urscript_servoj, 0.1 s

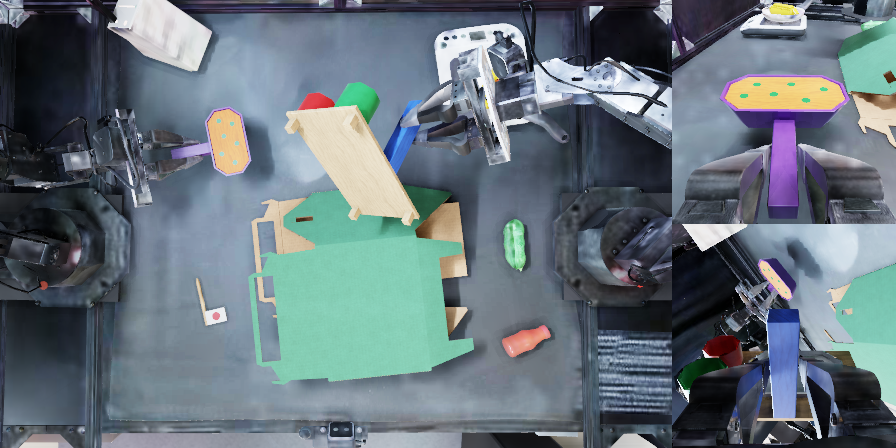R joints -44 -17 36 70 46 38, 152 -91 241, -10 87 -48, -58 -44 -69, 22. L joints 78 5 79 67 -67 -6, 159 242 62, 20 -91 -35, -98 -22 1, 17. Camera 2 4 852, 4 1 -100, 0 -100 -1
servoj([-0.7718, -0.2930, 0.6289, 1.2139, 0.8106, 0.6575]) # right
rq_move(165) # right
servoj([1.3607, 0.0951, 1.3708, 1.1673, -1.1768, -0.1090]) # left
rq_move(183) # left

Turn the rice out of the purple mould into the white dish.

servoj([-0.8304, -0.2372, 0.6815, 1.4382, 0.9205, 0.5750]) # right
rq_move(255) # right
servoj([1.2750, 0.0264, 1.3856, 1.0945, -1.1437, -0.1533]) # left
rq_move(255) # left
